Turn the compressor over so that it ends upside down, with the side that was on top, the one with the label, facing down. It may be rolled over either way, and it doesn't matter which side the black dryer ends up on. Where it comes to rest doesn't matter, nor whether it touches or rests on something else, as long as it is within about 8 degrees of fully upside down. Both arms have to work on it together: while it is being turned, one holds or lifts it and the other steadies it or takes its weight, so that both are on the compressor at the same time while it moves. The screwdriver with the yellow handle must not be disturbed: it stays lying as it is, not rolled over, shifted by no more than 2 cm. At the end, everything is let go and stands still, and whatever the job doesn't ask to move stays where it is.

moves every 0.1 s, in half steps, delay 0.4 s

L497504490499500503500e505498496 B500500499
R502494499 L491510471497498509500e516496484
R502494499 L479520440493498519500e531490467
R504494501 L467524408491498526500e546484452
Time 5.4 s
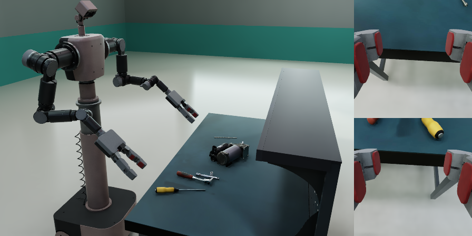C520 R452708613571566475468499405103e320647653 L535707807571567478469501405103e406644850 E500545

R504496501 L452518387491500532500e555474441
R502494499 L436506376496502535500e562464432
L424490377501504535500e564454425
L417472390508506533500e562442424
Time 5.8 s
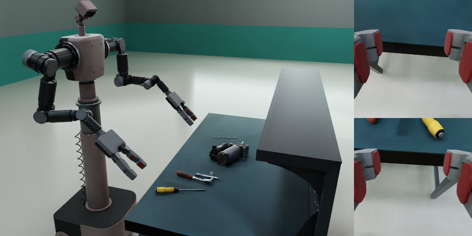C520 R452708613571566475468499405106e321647653 L530712795562575477471494404105e412642844 E500545

L415456416513506529500e558434425
L421442443520506523500e549430430
L430434470522506518500e540428435
L445430492525504511500e531432444
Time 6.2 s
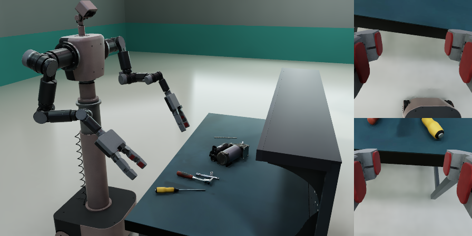C520 R453708613571566475468499405106e320647653 L512713771538589477472487405106e424633830 E500545

L460436506523502507500e523438455
L474446510518502503500e515452468
L487466506509500501500e507474483
L496486501e502490493
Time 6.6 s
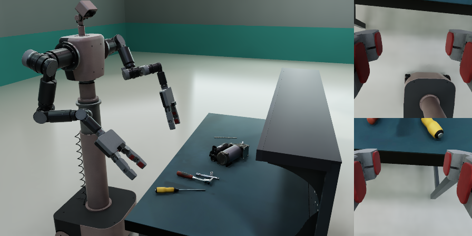C520 R452708613571566475468499405106e320647653 L496701764524597492470500405106e433619817 E500545

L502496499
hold
hold
hold
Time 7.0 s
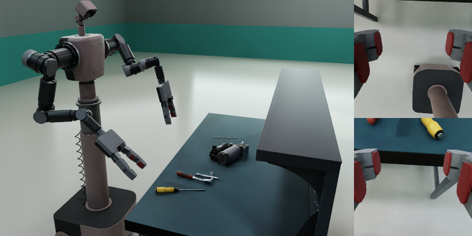C520 R452708613571566475468499405106e320647653 L492693766522598501469508405106e435612811 E500545

R502504508504502501500e504500501
R508512527513504502500e518502505
R516520558527506504500e536502507
R526524595540506508500e553502508
R534518632550504511500e568498510
R535502669555500514500e575494512
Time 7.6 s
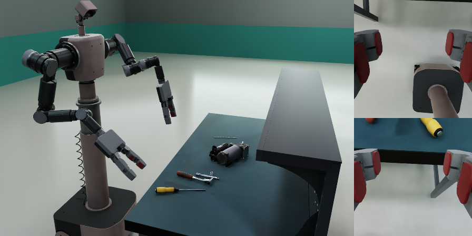C520 R452709614570567476466502406106e323647654 L492693766522598501469508405106e435612811 E500545

R531482702557494515500e580490514
R519460723556486518500e583484516
R502436730552478519500e585478515
R483414724546470519500e583472516
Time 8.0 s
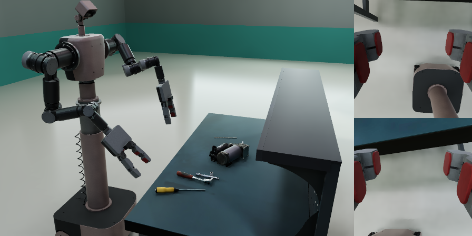C520 R457714641563578499461531413106e335646656 L492693766522598500469508405106e435612811 E500545

R463406701538466519500e576468515
R450406667528466516500e565468513
R447418630521470512500e550472511
R453438590513476508500e537478509
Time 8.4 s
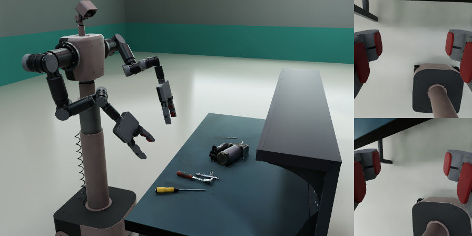C520 R457703689548579539466558426106e351642659 L492693766522598500469507405106e435612811 E500545

R472462549506486505500e521486506
R489484518e509494501
R499496503
hold
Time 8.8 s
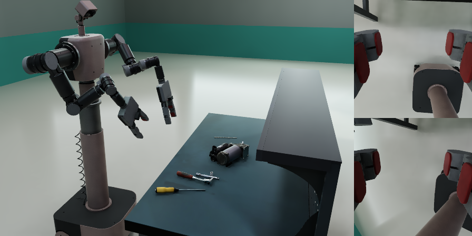C520 R446686718528574561475567430106e362637661 L492693766522598500469507405106e435612811 E500545

hold
hold
B505501498
B510502495
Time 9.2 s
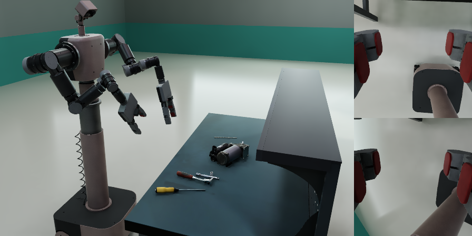C520 R445684720526574562476567430106e365636661 L492693766522598500469507405106e436612811 E500545

B514503493
B517505493
B518505492
B519506492
B519505492
B519505491
B519505491
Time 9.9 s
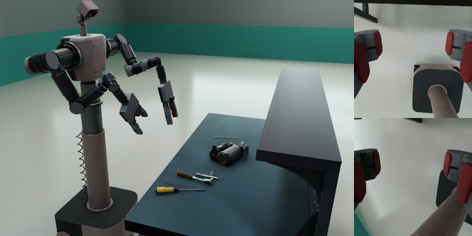C520 R448684719527574561475567430106e367636661 L496693764522598500468507406106e440612810 E500545

B518505491
B518506491
B518506492
B519506492
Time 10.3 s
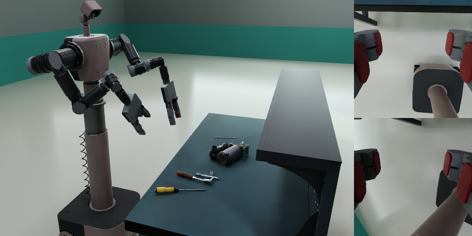C520 R453684717528574561474567430106e371636660 L501693761522598500466507406106e446612808 E500545

B519505492
B519505492
B519505491
B518505491
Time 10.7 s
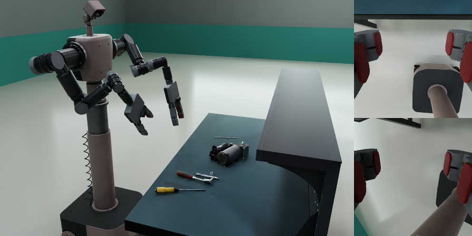C520 R457684715529574560473567431106e374636660 L506693758522598500465507407106e451612806 E500545

B518505491
B518505491
B518506492
B519506491
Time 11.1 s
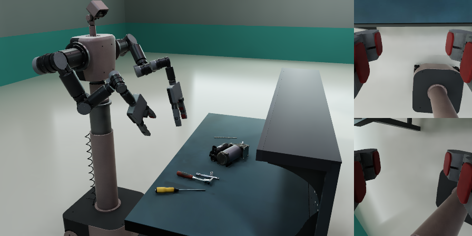C520 R461684713530574560472567431106e378636659 L511693755522598499463507407106e457612804 E500545

B519506491
B519505492
B519505491
B518505491
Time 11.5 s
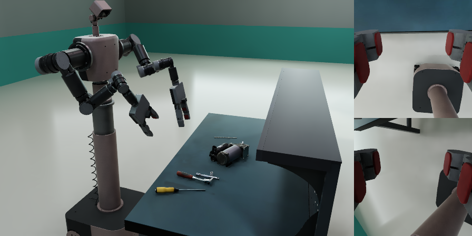C520 R466684711531574560471567432106e381636658 L516693753522598499462507408106e463612802 E500545

B518505491
B518506491
B518506492
B519506492
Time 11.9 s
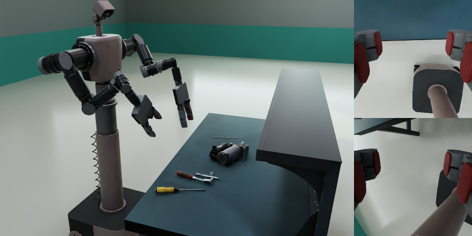C520 R470684708532574559470567432106e384636657 L521693749522598498460507409106e469612800 E500545

B519505492
B519505492
B519505491
B518505491
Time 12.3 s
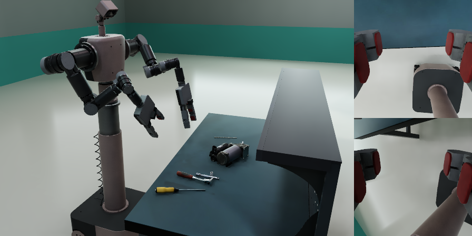C520 R474684706533574558469567433106e388636656 L526693746522598498459507409106e474612797 E500545

B518505491
B518506491
B518506492
B518506492
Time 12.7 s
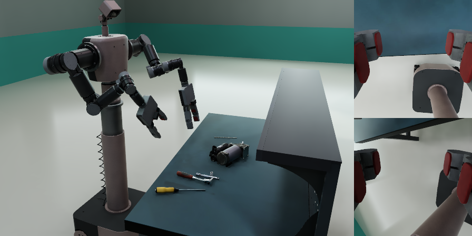C520 R478684704534574558468567433106e391636655 L531693743522598498457507410106e480612795 E500545

B519505492
B519505491
B519505491
B518505491
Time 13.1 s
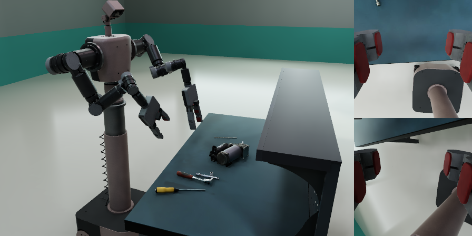C520 R482684702535574557467567434106e394636654 L536693740522598497456507411106e486612793 E500545

B518506491
B518506492
B518506491
B519505491
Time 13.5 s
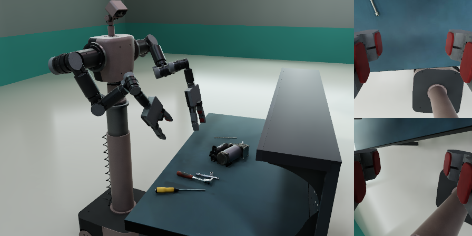C520 R487684699536574557465567434106e398636653 L540693736522598497454507411106e491612790 E500545

B519505491
B518505491
B518505492
B518505492
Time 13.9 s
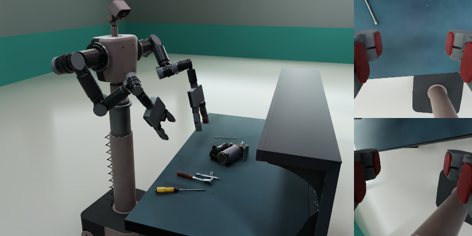C520 R491684697537574556464567435106e401636652 L545693733522598497453507412106e497612788 E500545

B518506492
B519506491
B519506491
B519505491
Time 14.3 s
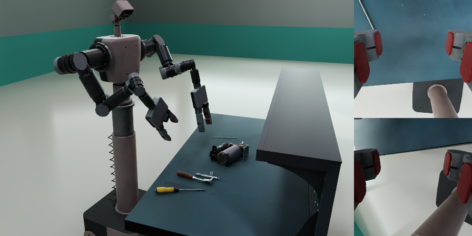C520 R495684694538574556463567435106e404636651 L550693730522598496452507413106e502612785 E500545

B518505491
B518505492
B518505492
B518505491
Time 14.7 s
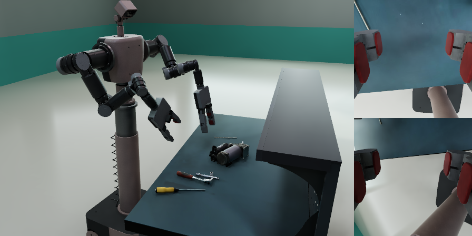C520 R499684691538574555462567436106e408636650 L554693726522598496450507414106e508612782 E500545

B518506491
B518506491
B518506491
B518505492
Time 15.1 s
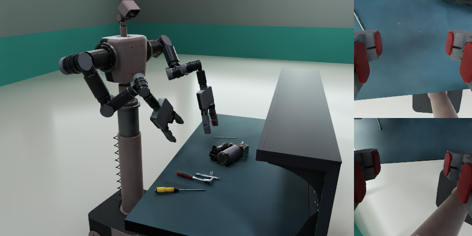C520 R503684688539574554461567437106e411636649 L559693722522598496449507414106e513612779 E500545

B519505492
B519505492
B519505491
B519505491
